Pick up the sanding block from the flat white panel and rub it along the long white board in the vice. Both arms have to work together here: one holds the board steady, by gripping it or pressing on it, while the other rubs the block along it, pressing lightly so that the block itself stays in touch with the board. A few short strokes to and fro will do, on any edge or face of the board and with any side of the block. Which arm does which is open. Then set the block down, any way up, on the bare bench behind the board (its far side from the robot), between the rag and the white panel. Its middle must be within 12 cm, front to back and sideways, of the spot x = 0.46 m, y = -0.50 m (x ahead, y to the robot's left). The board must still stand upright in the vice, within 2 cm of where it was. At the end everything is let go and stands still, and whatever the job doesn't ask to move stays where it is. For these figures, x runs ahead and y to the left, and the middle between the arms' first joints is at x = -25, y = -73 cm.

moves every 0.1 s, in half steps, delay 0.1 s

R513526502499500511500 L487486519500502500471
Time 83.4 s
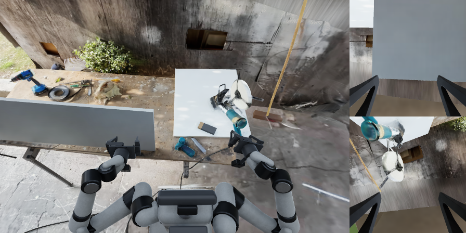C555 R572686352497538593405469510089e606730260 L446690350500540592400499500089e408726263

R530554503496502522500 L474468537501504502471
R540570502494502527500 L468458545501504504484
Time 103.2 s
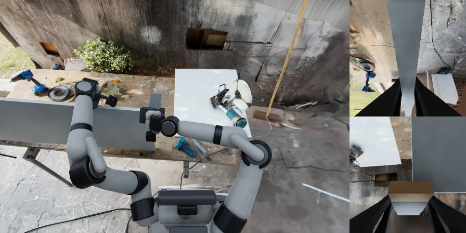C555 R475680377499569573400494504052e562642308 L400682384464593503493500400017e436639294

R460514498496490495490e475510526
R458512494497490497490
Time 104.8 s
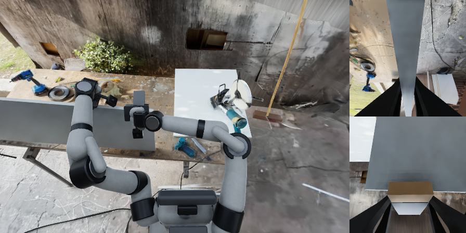C555 R458678380493567574400496494052e549644316 L400682384465593503493501400017e436639294

R535528492493506498490
R539526492493506498490
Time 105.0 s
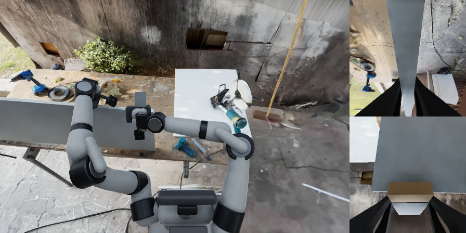C555 R460678379492567574400495494052e552644315 L400682384465593503493501400017e436639294

R542524494495506497490
R548528494493508496490e530498489
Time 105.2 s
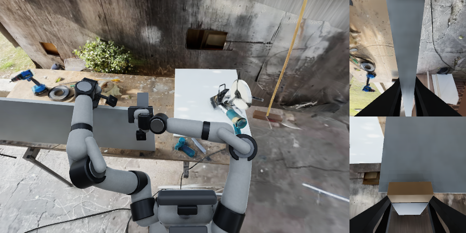C555 R462679378493567574400495496052e554644314 L400682384465593503493501400017e436639294

R548522492493508498490
R542520494493508498490e526498488
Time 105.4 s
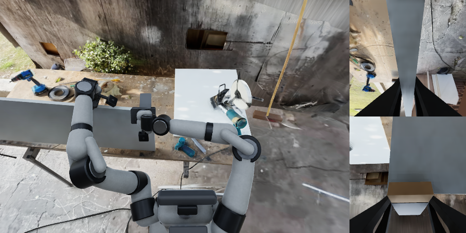C555 R466679377494568573400495497052e556643313 L400682384465593503493501400017e436639294

R546516494496508499490
R541518498496508499490
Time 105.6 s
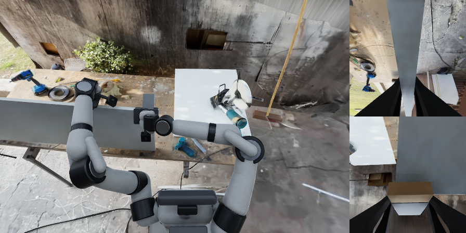C555 R469680377496568573400494500052e558643312 L400682384465593503493501400017e436639294

R537520499496506499490
R536518495496506499490
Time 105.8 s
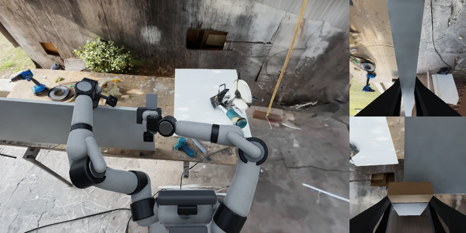C555 R472680377497568573400494502052e561643311 L400682384465593503493501400017e436639294

R516518497
R495514497495498497490
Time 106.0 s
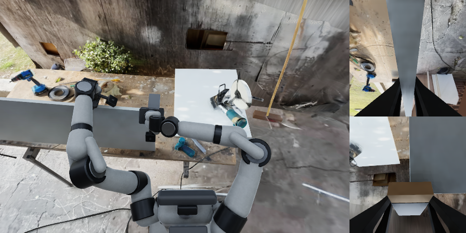C555 R475680377498568573400493503052e562643310 L400682384465593503493501400017e436639294

R482512497496496495490
R474510495497494497490
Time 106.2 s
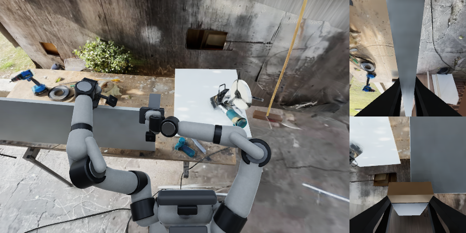C555 R474680377498568573400493504052e562643310 L400682384465593503493501400017e436639294

R469510493497492497490
R462518493494490495490e474506518
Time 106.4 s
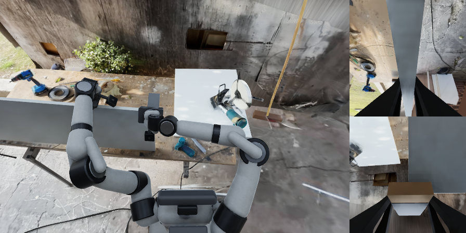C555 R473680378499568573400494504052e560643311 L400682384465593503493501400017e436639294

R458518494496490495490
R467512493497490497490e479504513
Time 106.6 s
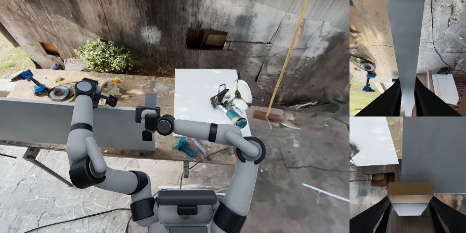C555 R471679378498568573400494502052e559643312 L400682384465593503493501400017e436639294

R462512491497490497490
R451522498494488495490e465508521
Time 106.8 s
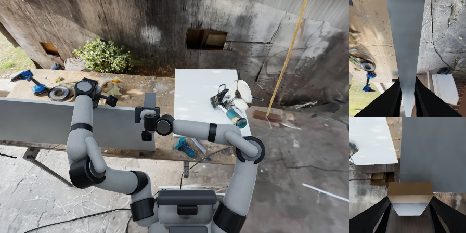C555 R470679378498568573400495502052e557643312 L400682384465593503493501400017e436639294

R450520494496486495490
R464514492497490497490
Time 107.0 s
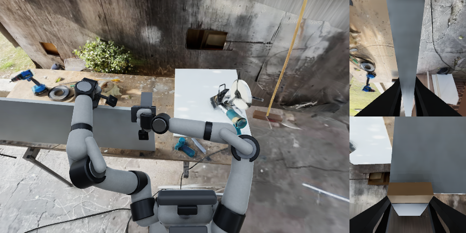C555 R465679379497568573400496499052e554643314 L400682384465593503493501400017e436639294

R465516494495490497490
R463518496495490497490
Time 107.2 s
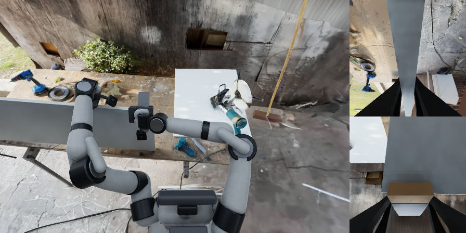C555 R463679379496568573400497497052e552644314 L400682384465593503493501400017e436639294

R464520498495490497490
R460524493495488497490e473508514
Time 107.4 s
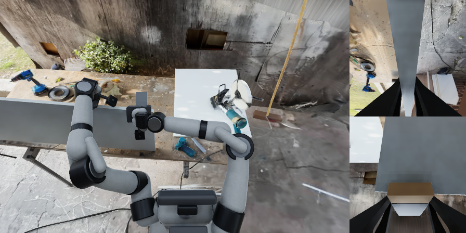C555 R460679379495568573400497495052e550644315 L400682384465593503493501400017e436639294

R481518487496494499490
R509522487
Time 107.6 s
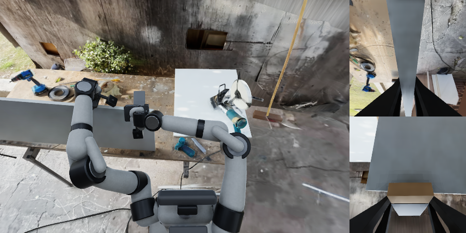C555 R458678380494568573400497494052e549645316 L400682384465594503493501400017e436639294

R521522487496500499490
R529524493496504499490
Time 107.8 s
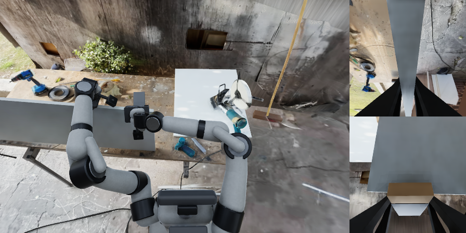C555 R458679379493568573400496493052e550644316 L400682384465594503493501400017e436639294

R534526494496506499490
R538524495493506498490
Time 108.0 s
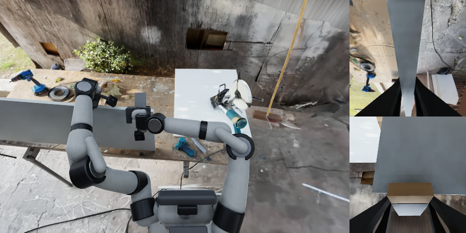C555 R460679378493567574400496494052e552644315 L400682384465594503493501400017e436639294

R541526498493506498490
R542524500495508497490
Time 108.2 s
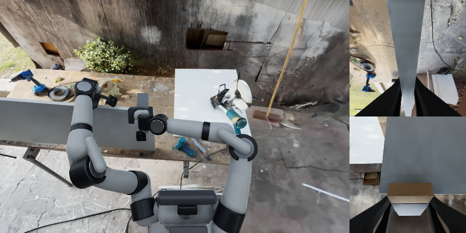C555 R463679378493568573400495496052e554643314 L400682384465594503493501400017e436639294

R540528500495508497490
R541524496493506498490
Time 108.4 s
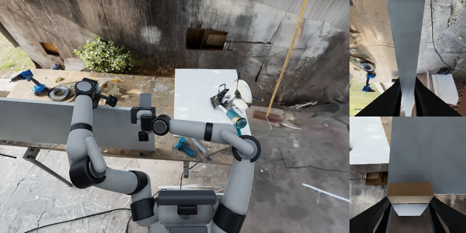C555 R466679378494567574400494498052e556643313 L400682384465594503493501400017e436639294

R532522495493504498490
R538526493493506498490e523502493
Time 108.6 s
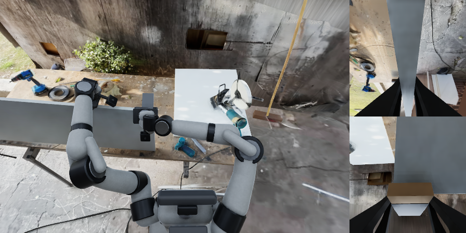C555 R468680378495567574400494499052e557643312 L400682384465594503493501400017e436639294

R536524495493506498490
R529520498495506497490
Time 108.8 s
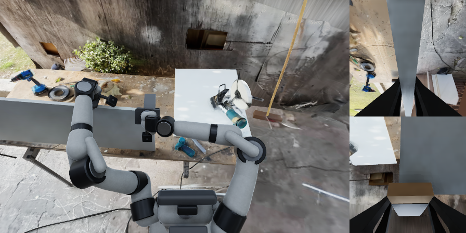C555 R470680377496568574400494500052e559643311 L400682384465594503493501400017e436639294

R520518496495504497490
R522518496495502497490
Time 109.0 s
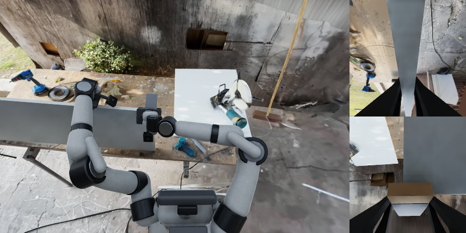C555 R472680377497568574400493502052e560643311 L400682384465594503493501400017e436639294

R523516493495504497490
R523514493495504497490
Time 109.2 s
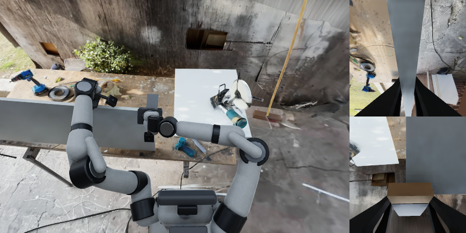C555 R473680377497568573400493502052e561643310 L400682384465594503493501400017e436639294

R522514491495504497490
R517512493
